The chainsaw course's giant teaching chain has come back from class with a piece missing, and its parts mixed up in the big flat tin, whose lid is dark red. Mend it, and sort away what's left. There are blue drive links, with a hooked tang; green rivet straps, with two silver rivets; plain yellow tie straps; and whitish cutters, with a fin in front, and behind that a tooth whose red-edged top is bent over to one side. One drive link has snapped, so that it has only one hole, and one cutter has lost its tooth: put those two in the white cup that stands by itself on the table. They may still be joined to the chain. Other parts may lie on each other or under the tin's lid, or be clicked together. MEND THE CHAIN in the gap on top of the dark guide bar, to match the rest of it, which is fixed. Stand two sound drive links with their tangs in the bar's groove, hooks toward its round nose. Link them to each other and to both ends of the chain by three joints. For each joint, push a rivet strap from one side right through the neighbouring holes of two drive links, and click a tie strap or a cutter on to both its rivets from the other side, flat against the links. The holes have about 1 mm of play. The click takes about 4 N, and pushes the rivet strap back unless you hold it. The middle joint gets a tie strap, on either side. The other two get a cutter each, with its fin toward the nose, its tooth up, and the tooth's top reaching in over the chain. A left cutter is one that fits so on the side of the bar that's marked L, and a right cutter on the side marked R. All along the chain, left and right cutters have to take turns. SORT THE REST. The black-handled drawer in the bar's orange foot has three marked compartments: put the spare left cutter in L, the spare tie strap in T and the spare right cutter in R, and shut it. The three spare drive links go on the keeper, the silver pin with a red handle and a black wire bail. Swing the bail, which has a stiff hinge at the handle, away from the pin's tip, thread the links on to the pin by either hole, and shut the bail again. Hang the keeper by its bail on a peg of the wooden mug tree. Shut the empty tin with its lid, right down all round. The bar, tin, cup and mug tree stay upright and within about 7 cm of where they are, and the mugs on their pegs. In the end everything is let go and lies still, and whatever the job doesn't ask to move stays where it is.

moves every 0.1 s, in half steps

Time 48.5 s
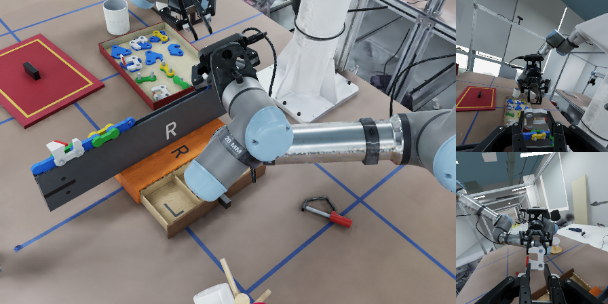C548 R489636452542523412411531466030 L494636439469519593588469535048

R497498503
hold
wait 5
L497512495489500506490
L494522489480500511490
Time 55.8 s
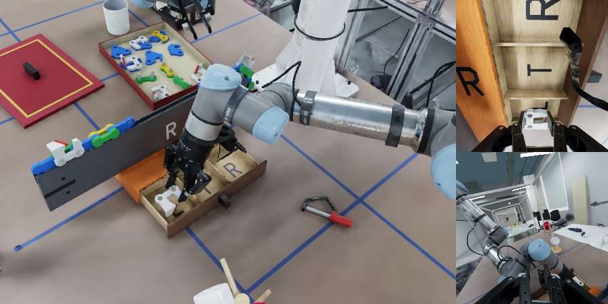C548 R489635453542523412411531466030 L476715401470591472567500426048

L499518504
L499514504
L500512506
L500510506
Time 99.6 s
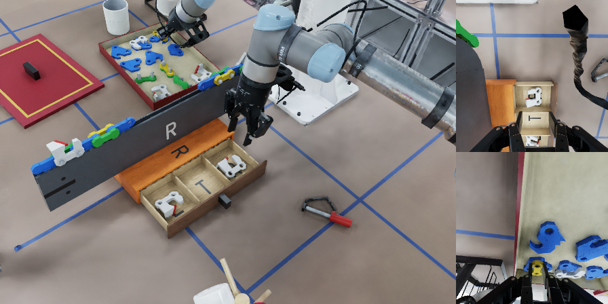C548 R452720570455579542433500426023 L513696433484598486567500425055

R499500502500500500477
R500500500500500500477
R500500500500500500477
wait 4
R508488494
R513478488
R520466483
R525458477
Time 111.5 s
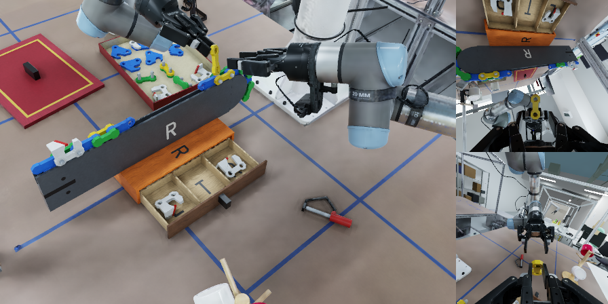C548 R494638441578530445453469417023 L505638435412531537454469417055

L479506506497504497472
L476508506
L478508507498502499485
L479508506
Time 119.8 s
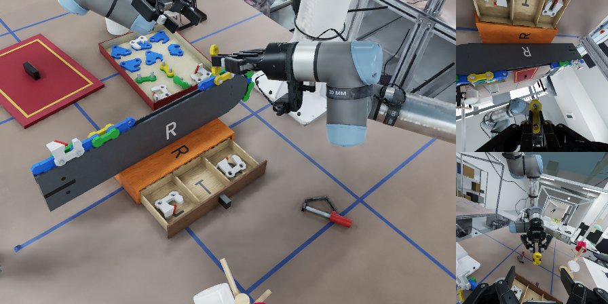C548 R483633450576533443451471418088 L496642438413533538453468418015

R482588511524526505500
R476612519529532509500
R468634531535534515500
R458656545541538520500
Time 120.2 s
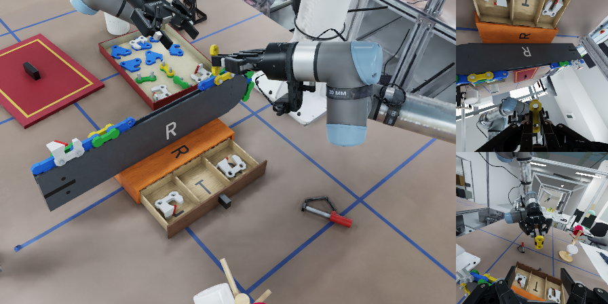C548 R480645452567542439442479422088 L496642438413533538453468418015

R449676564546540524500
R441692589550540531500
R431702615555538537500
R424708646558534543500
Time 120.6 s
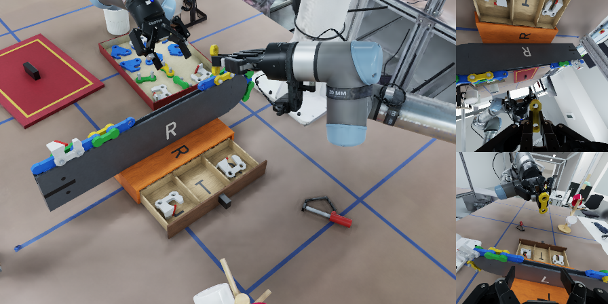C548 R473668461550562439431487429088 L496642438413533538453468418015

R440660620546524535500
R433658643549522538500
R428654668552518540500
R416658703560516547500
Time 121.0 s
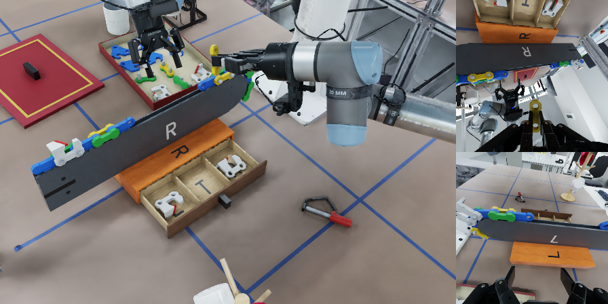C548 R465688478533581450426490434088 L496642438413533538453468418015

R432622669548512539500
R425614692551508542500
R420600711554504544500
R411592739561500548500
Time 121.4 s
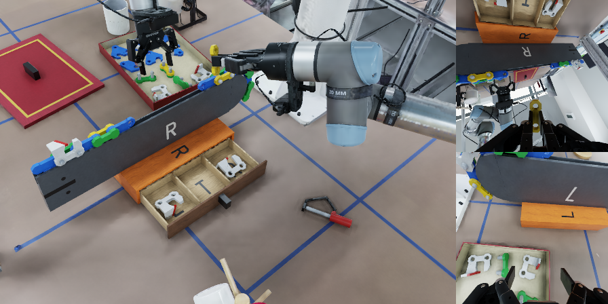C548 R455704502515594469424491435088 L496642438413533538453468418015

R430566693549500538500
R426552704552496538500
R426536706552494538500
R421524715554492539500
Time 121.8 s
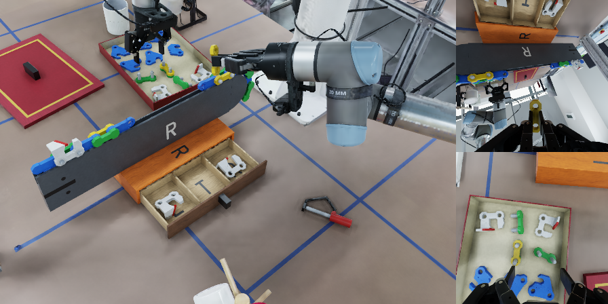C548 R446711527499600491426493433088 L496642438413533538453468418015

R420510717555490537500
R426498704552488535500
R436488677546488529500
R447484643537490524500
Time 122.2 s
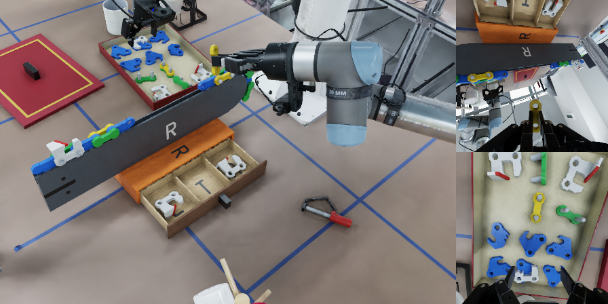C548 R437712549485598510430497429088 L496642438413533538453468418015

R463484603527492518500
R478488565516494512500
R487492536510496506500
R494494519
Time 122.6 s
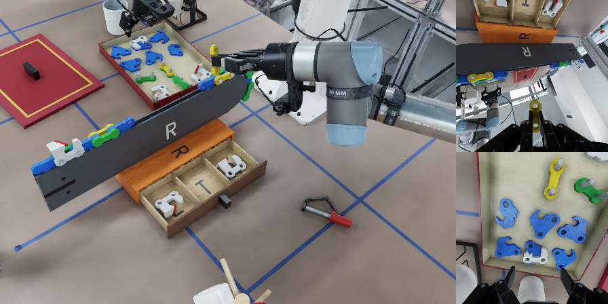C548 R433711561478595520432500427088 L496642438413533538453468418015

R498496509
R500498503
hold
hold
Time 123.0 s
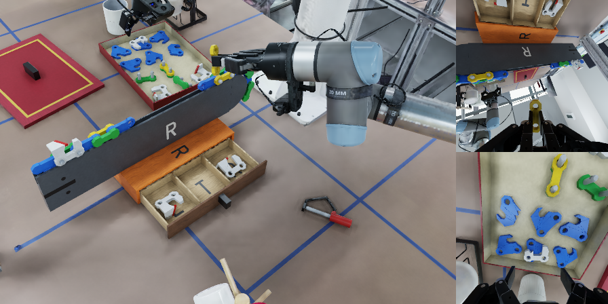C548 R433711562477595521432500426088 L496642438413533538453468418015

hold
L497504500
L491520498495500493490
L480544496489500488490
L467574492482500479490
L455602485472500471490
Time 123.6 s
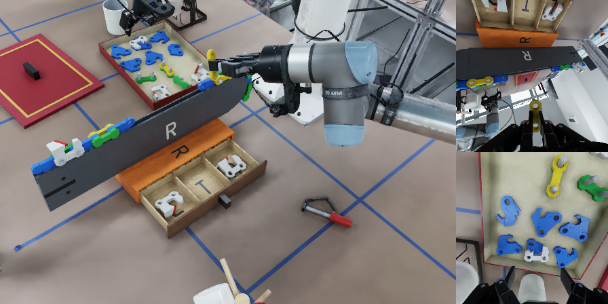C548 R433711562477595521433500426088 L494646438415538536451467419015

L447628478465500461490
L444648470461500453490
L446664461458500445490
L453672454456500438490
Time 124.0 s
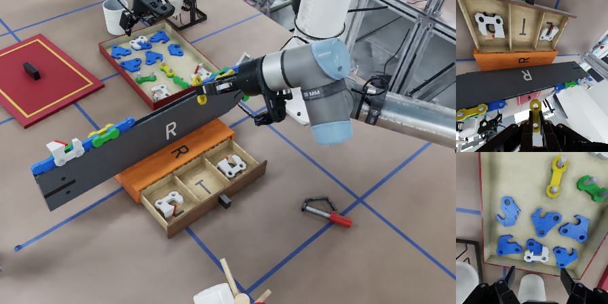C548 R433710562477595521433500426088 L487664435424558529445465425015

L462676446457502433490
L475672441458502429490
L487662436461502426490
L503648433464502426490
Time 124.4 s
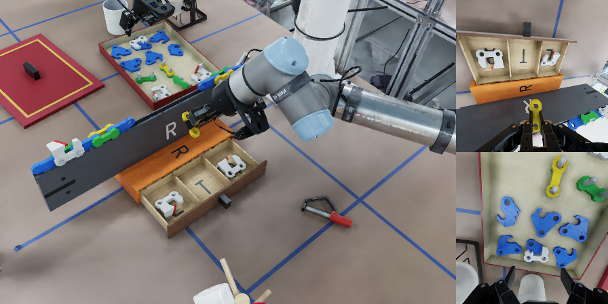C548 R433710562477595521433500426088 L483685428445582517434470431015

L514630435468500424490
L525610437472500428490
L533590444478498431490
L538570451481498436490
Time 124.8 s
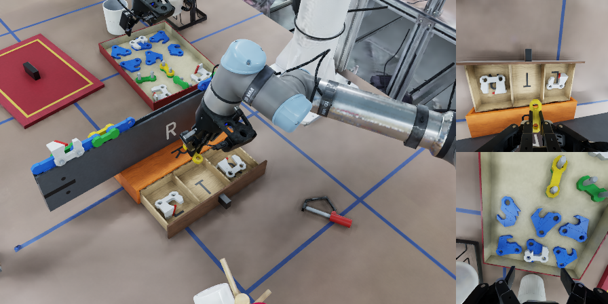C548 R433710562477595521433500426088 L486699421472596506427483434015

L538552456486498443490
L536536465490498451490
L532524472493496459490
L523514480495498472490
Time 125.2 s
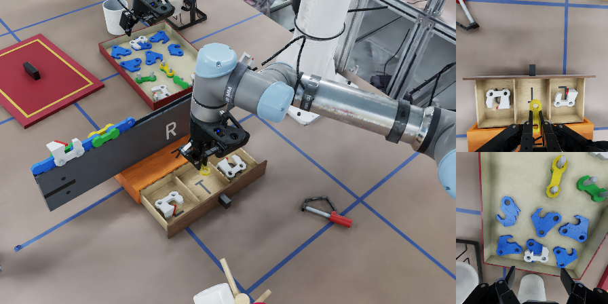C548 R433711562477595521433500426088 L491705417493600501425495434015

L515506486497498482490
L508502491498498490490
L502500494
hold
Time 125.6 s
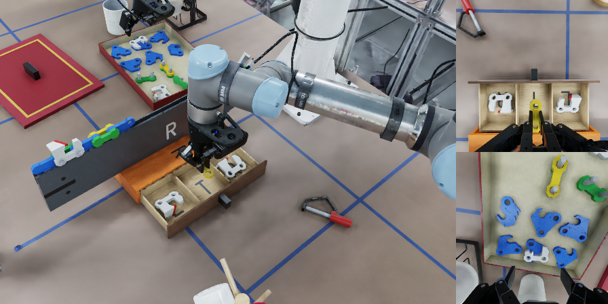C548 R433711562477595521433500426088 L492706416499600500425499433015

hold
hold
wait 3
L500512500
L502524501
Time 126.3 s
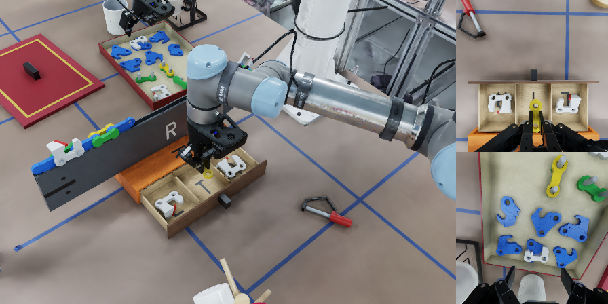C548 R433711562477595521433500426088 L492706415500600499426499433015

L502528501
L502538501
L503544503
L503542503
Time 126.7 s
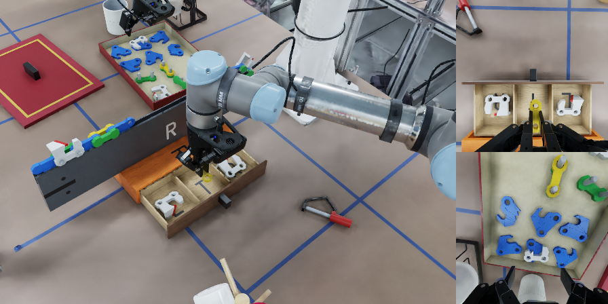C548 R433711562477595521433500426088 L492709415499600499426499433015

L503544503
L503546503
L503542503
L503540503
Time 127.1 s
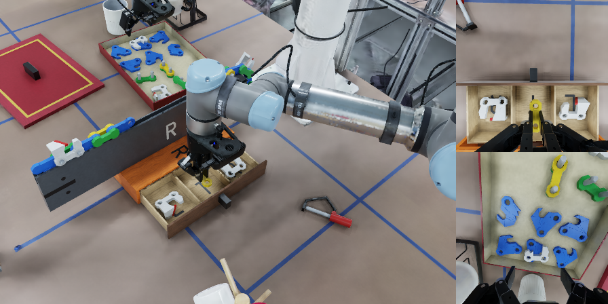C548 R433711562477595521433500426088 L491714415499600499426499433015

L503536503
L503534503
L503530503
L502528504
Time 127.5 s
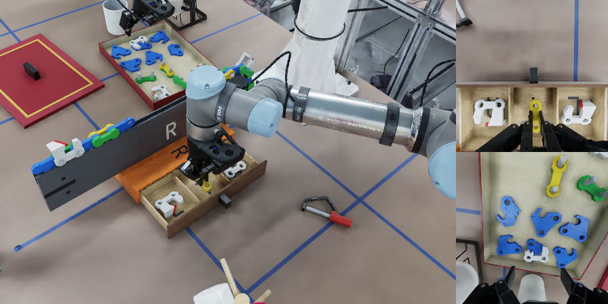C548 R433711562477595521433500426088 L492718415499600499426499433015

L503524505
L503520505
L502518504
L502514504
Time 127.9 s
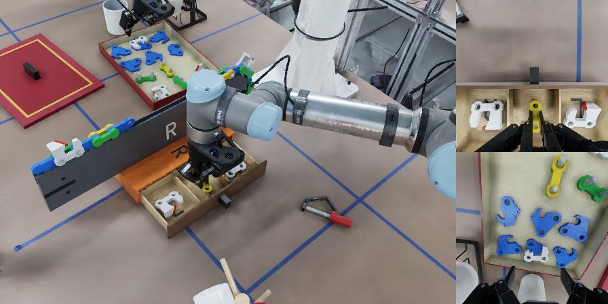C548 R433711562477595521433500426088 L492720415500600499426499433015

L502514504
L500510506
L500508506
L500506506
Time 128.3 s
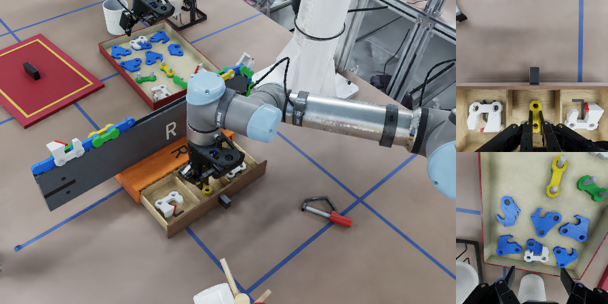C548 R433711562477595521433500426088 L492721415500600499426499433015

L500506506
L502504504500502500514
L502504504500500500508
L500502503500500500508
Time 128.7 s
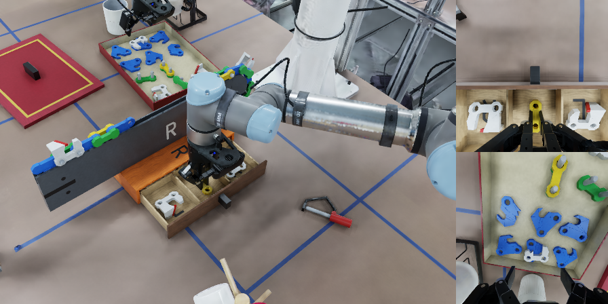C548 R433711562477595521433500426088 L492722415500600499426499433017

L502500501500500500508
hold
hold
hold
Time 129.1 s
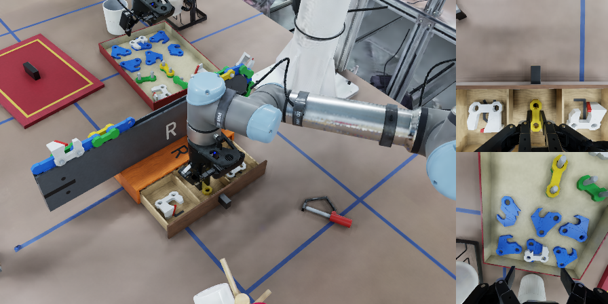C548 R433711562477595521433500426088 L492722415500600499426499433023

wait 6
L498476499
L498450499
L498426499
L498410499
L498402499
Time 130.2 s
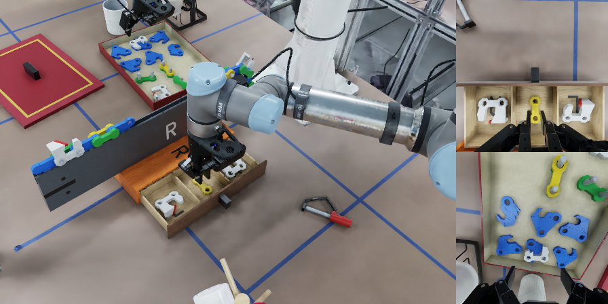C548 R433711562477595521433500426088 L492714415500600499426499433023

L500398500
L500422500
L500446500
L497468500
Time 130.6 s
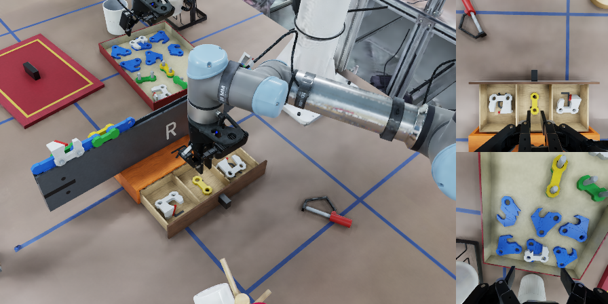C548 R433711562477595521433500426088 L492705415500600499426499433023

L497482500
L496492502
hold
hold
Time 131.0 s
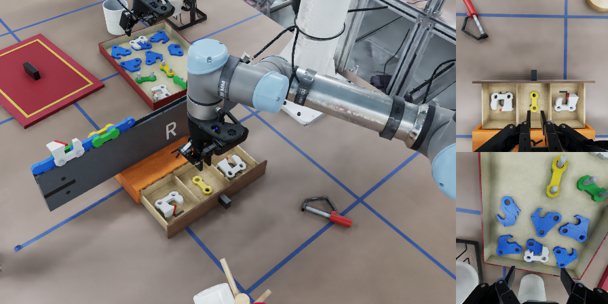C548 R433711562477595521433500426088 L492702415500600499426499433023

L500506500
L500506500
L501506498
L501506498
L502504501
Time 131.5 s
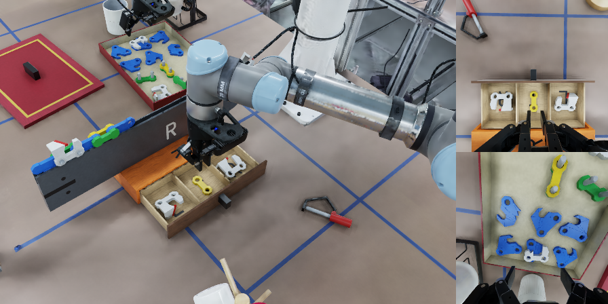C548 R433711562477595521433500426088 L492703415499600499426499433023

hold
hold
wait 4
L505506443
L517520337
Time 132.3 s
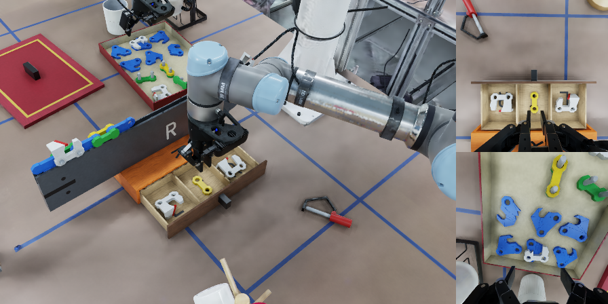C548 R433711562477595521433500426088 L492704414500600499426499433023

L526524284
L522520307
L517512361
L512506420
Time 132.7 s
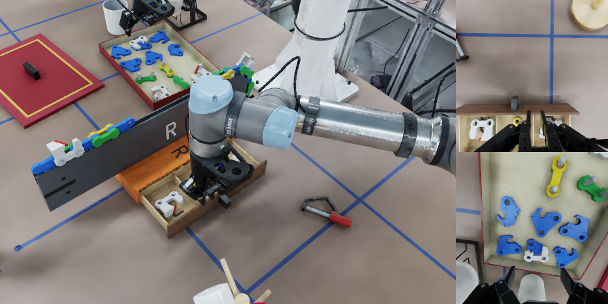C548 R433711562477595521433500426088 L495706392500600499426499433023

L504502459
L503500479
L499498489
hold
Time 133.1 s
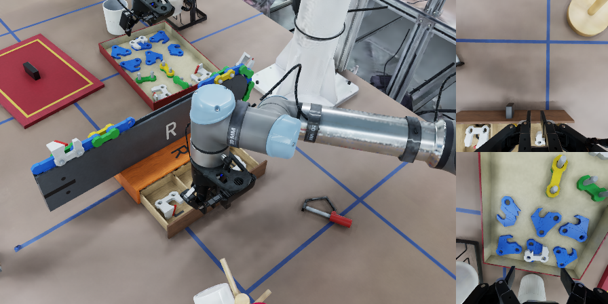C548 R433711562477595521433500426088 L496707388500600499426499433023

L497498503
L498500506
L499500507
L499500507
L499500507
L499500507
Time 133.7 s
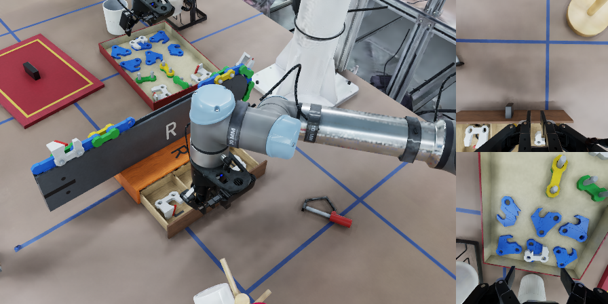C548 R433711562477595521433500426088 L495707388500600499426499433023

L500500506
hold
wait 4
L497512500
L496524502
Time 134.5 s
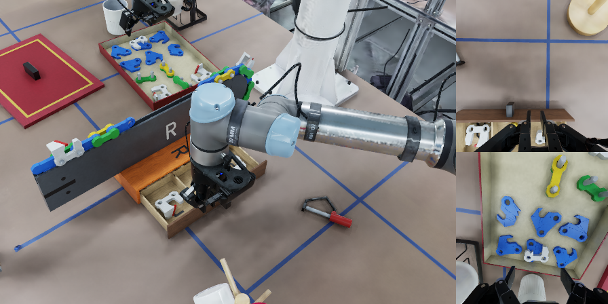C548 R433711562477595521433500426088 L495707388500600499426499433023

L493536505
L492542506
L492546509
L492548509
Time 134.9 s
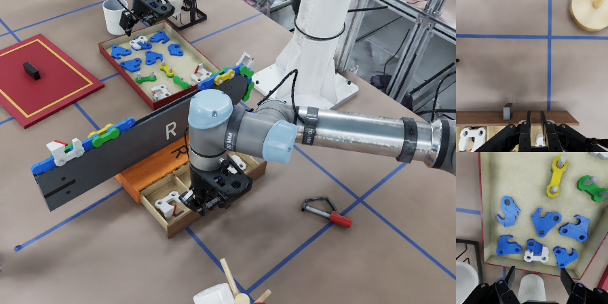C548 R433711562477595521433500426088 L495711389500600499426499433023

L492542509
L486532517
L480520523
L472512529
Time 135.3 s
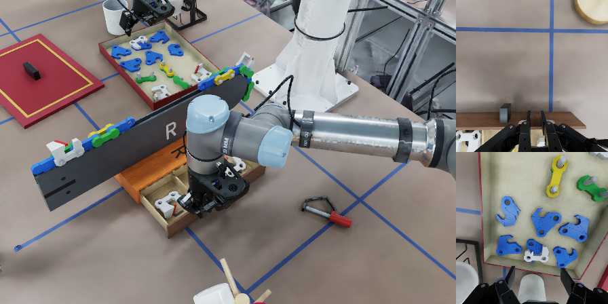C548 R433711562477595521433500426088 L494715390500600499426499433023

L468506533
L467502535
L467502538
L467500538
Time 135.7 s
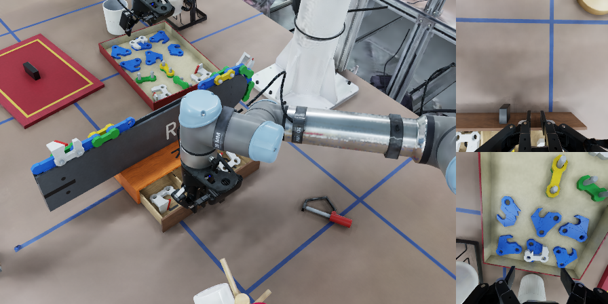C548 R433711562477595521433500426088 L489716395499600499426499433023

L467500538
L467500538
L468502536
L468502536
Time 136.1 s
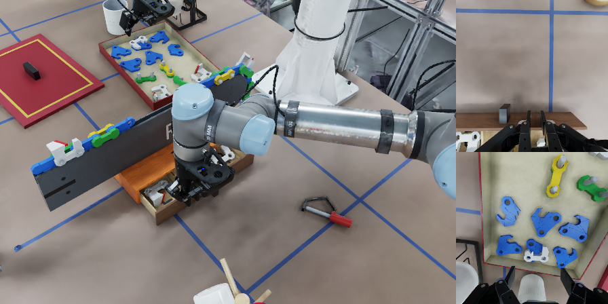C548 R433711562477595521433500426088 L486716399499600499426499433023

L468502536
L470502535
L471500533
L474500530
